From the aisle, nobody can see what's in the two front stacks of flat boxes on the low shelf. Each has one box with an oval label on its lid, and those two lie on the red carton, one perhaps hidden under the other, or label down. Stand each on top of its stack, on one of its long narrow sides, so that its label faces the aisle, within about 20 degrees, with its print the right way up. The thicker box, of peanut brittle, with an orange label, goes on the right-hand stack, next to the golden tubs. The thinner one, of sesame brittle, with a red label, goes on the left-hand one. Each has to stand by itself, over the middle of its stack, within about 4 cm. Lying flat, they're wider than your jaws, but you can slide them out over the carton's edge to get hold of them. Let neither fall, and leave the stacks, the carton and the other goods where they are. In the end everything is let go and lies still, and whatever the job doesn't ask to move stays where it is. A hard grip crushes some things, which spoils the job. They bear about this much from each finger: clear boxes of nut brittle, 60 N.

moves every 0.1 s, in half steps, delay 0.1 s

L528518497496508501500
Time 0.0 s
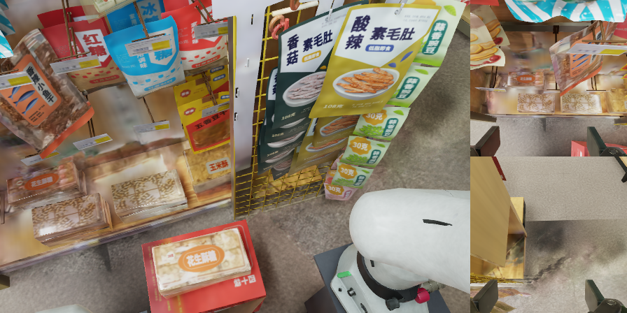C563 R631635407486588545596501529088e583562273 L390636330488588545595497531088e449586190

L555536496493516502500
L598562490485534502500
L630580486479546503500
L652588482473558501500
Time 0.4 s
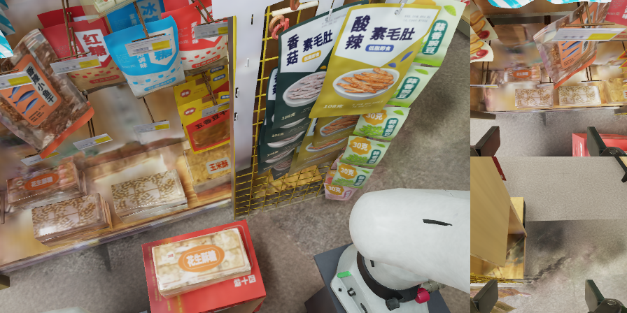C563 R631635407486588545596501529088e583562273 L397642330491591541597499523088e446586190

L658590479471564501500
L659592477469568500500
L654594478468570498500
L652598480465572499500
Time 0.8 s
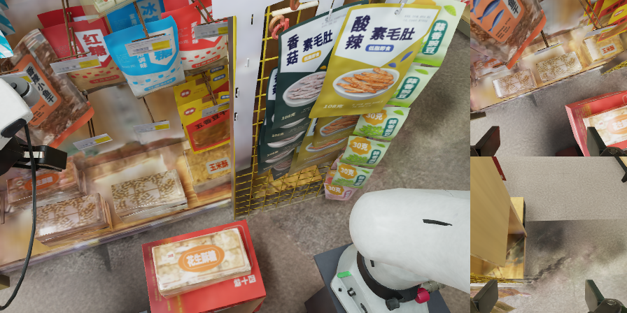C563 R631635407486588545596501529088e583562273 L420656327501596528600502492088e435585189

L650600481465572499500
L649602483468572502500
L650604489474572504500
L647606491480572507500
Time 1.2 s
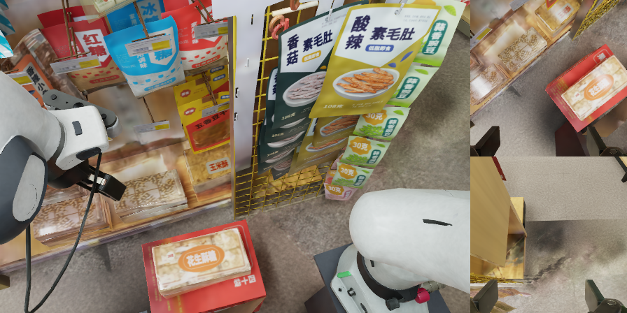C563 R631635407486588545596501529088e583562273 L442671323507599511590499457088e424576199

L648610489483570510500
L646612488489566512500
L646614488493564513500
L643616492495562513500
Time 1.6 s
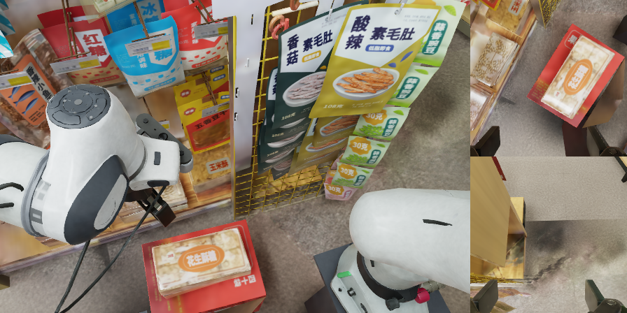C563 R631635407486588545596501529088e583562273 L462687320502600503570501428088e422565219

L642620494497560512500
L637628498496558509500
L629638503496554507500
L620646506492546500500
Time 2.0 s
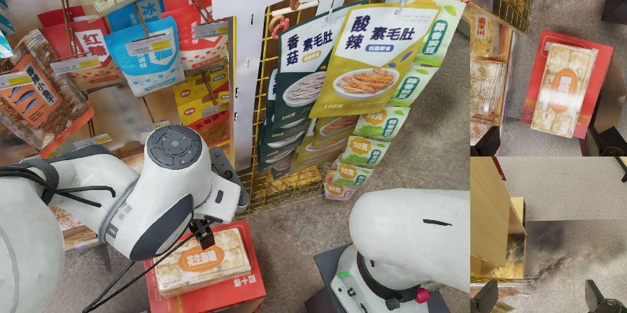C563 R631635407486588545596501529088e583562273 L481704317497600505544506410088e433559243

L613652511489538495500
L593642516489524493500
L573628521489514493500
L546588520493506496500
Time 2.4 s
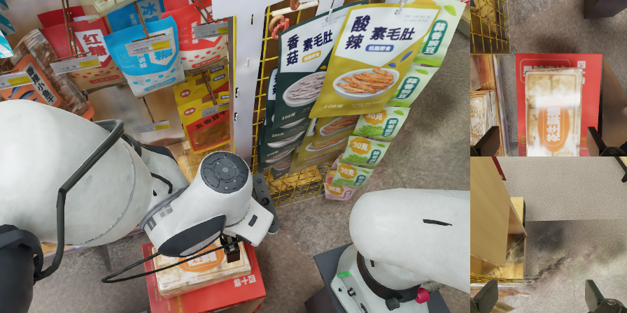C563 R631635407486588545596501529088e583562273 L496724316498600502525502403088e446563271

L528550518
L517516515
L513496514
L508488510506498500500
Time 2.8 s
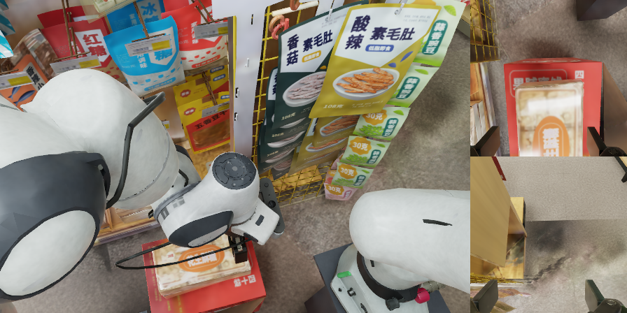C563 R631635407486588545596501529088e583562273 L500734318499600497523498403088e452570285

L504490509
L502490507
L501492504
L499492504
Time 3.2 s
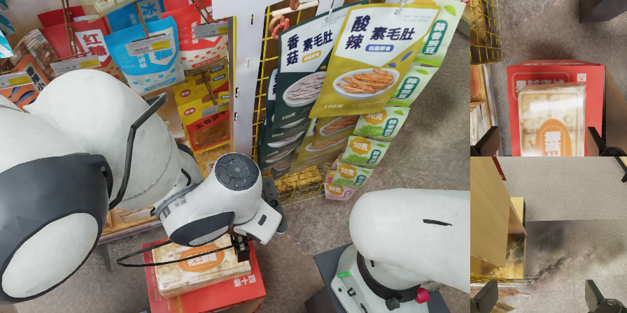C563 R631635407486588545596501529088e583562273 L501733318499600499523499403088e452570284

L497492503
L496494501
L496498499
L495500497
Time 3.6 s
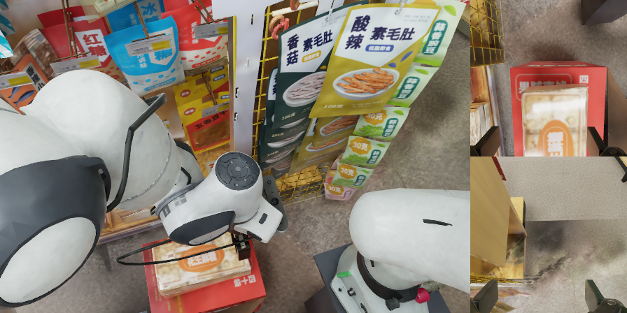C563 R631635407486588545596501529088e583562273 L501732320500600500524500403088e452570284

L495502495
L495502495
L495502495
L495502495
L497500497
hold
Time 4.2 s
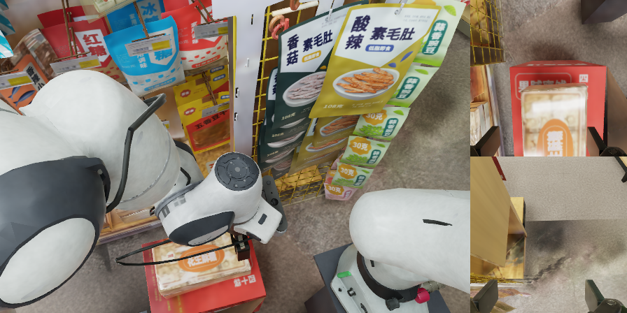C563 R631635407486588545596501529088e583562273 L501732319500600500524500403088e452569284

hold
hold
L526520505502498501491
L553540510504494501491
L576588516501498488475
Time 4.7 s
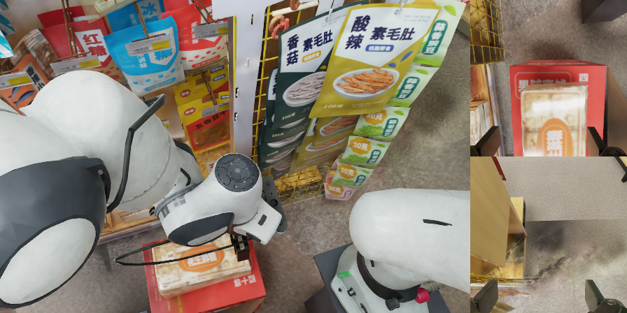C563 R631635407486588545596501529088e583562273 L501732319499600500524500403088e452569283

L596634521498504475482
L578676512493502478472
L549706502488498489487
L519688492492494508489
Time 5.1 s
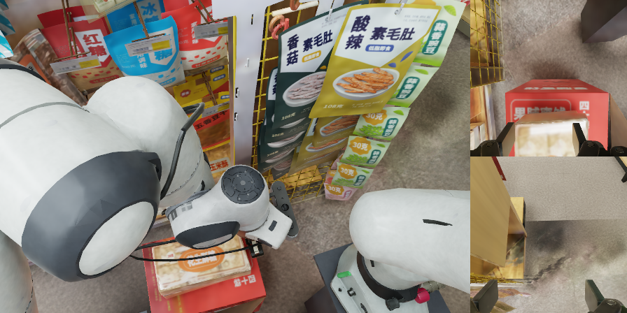C563 R631635407486588545596501529088e583562273 L511743320508600503524501403057e462578290

L505656487494490521500
L490604489499492518500
L477562494501494511500
L446536494500496506500
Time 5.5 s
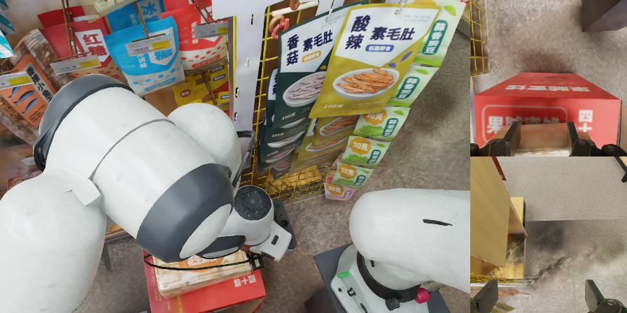C563 R631635407486588545596501529088e583562273 L510763316502600499527499404051e476594297

L420524491
L397522482
L385522472
L398520469
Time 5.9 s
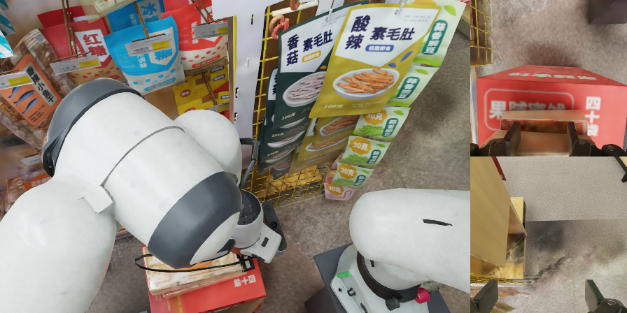C563 R631635407486588545596501529088e583562273 L504764317501600501530500405051e478595296

L417518470
L432518474499506504500
L440518478499506504500
L453518482499506504500
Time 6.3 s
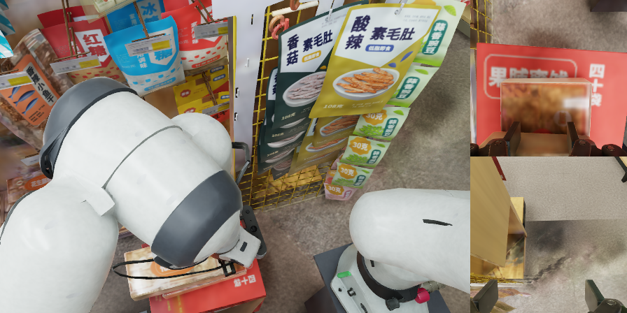C563 R631635407486588545596501529088e583562273 L492764314501600500532500405051e478595296

L464520487499506504500
L485504494498506501500
L502486501498506501500
L510470511491502494500
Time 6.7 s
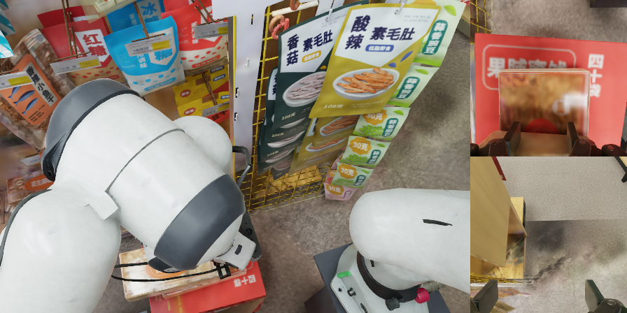C563 R631635407486588545596501529088e583562273 L490764312501600501531500405051e477594296

L515456521485500486500
L511454530479494478500
L501458544481492477500
L498468547480490474500
